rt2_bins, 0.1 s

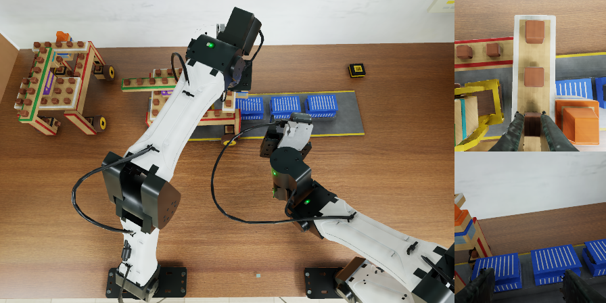R 363 -90 198, 98 -6 -21, -8 -99 -13, 48. L 476 36 211, 49 -4 -87, -6 -100 1, 13. Camera 60 36 785, 36 1 -93, 0 -100 -1

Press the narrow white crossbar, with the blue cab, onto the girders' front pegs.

0 128 128 128 128 128 128 124 127 128 123 129 130 128 255
